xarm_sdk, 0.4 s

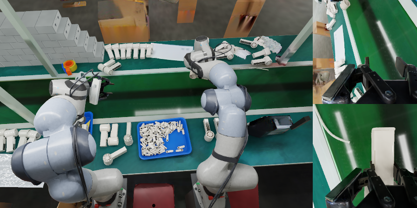R 753 -361 105, -2 -18 -98, -96 27 -3, 36. L 545 255 278, 40 -66 -64, -65 28 -70, 55. Camera -134 19 1192, 52 -3 -86, -6 -100 -1
right.set_servo_cartesian([752.5, -361.0, 104.6, -178.1, -10.2, -105.7])
right.set_gripper_position(347)
left.set_servo_cartesian([545.2, 254.8, 278.3, -132.1, -18.2, -132.5])
left.set_gripper_position(536)

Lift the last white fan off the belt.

right.set_servo_cartesian([746.3, -353.9, 117.4, -178.9, -8.5, -104.7])
right.set_gripper_position(1)
left.set_servo_cartesian([545.4, 254.8, 278.1, -132.1, -18.2, -132.5])
left.set_gripper_position(538)
